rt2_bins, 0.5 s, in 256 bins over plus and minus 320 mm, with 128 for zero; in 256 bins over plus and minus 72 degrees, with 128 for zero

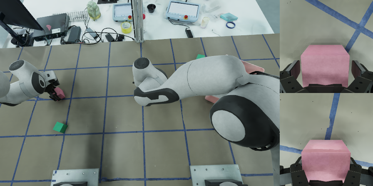R 556 0 34, 0 1 -100, -98 -19 0, 54. L 573 565 33, 0 0 -100, -87 -50 0, 82. Camera 183 -11 876, 41 3 -91, -2 -100 -4

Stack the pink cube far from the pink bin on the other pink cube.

0 129 127 139 128 128 128 0 128 125 139 128 128 128 213
